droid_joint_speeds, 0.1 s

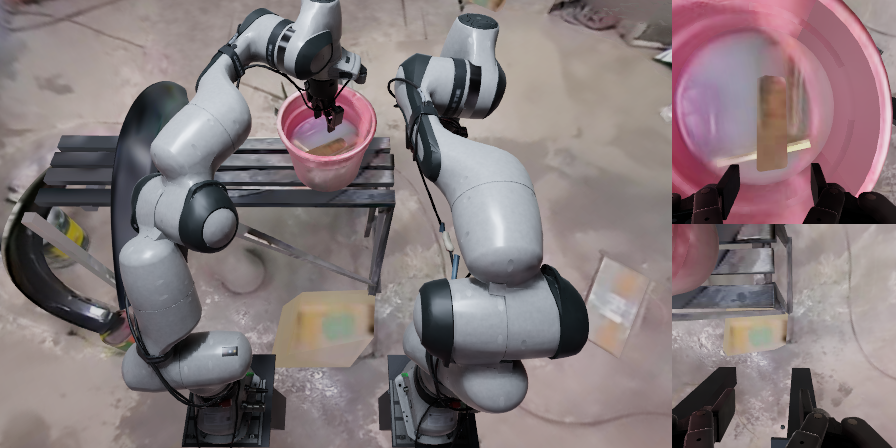R joints -31 -16 30 -111 11 94 -3, 468 -242 1249, -6 5 -100, -3 -100 -5, 56. L joints 7 30 -43 -70 19 91 20, 620 12 1203, -2 -1 -100, -81 -58 2, 60. Camera -139 -18 2039, 47 0 -88, 0 -100 0

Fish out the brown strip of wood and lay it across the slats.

[0.13, 0.00, -0.11, -0.01, -0.04, 0.00, 0.04, 0.39, -0.01, 0.00, 0.01, 0.00, -0.01, 0.01, 0.00, 0.33]
